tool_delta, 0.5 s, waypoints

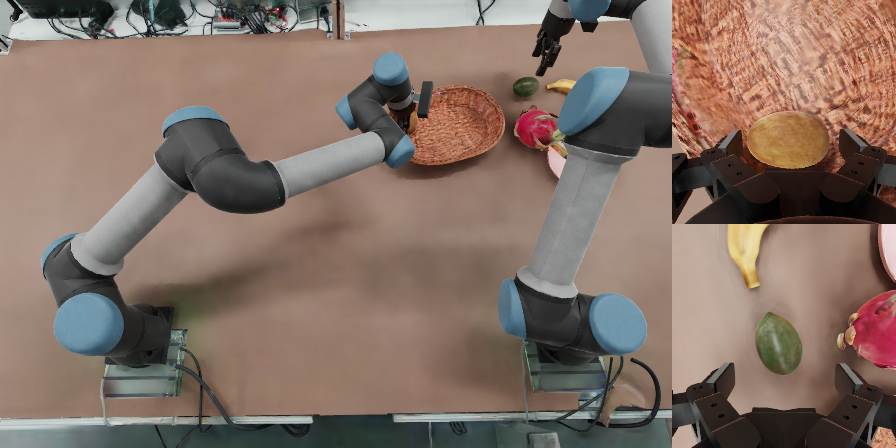R 559 933 850, -3 98 -21, -15 -21 -97, 85. L 187 1007 706, 29 95 14, -21 21 -96, 85. Camera 1053, -3 93 36, 100 3 0

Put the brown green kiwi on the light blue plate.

R500500500500500500501 L501499501500500500460
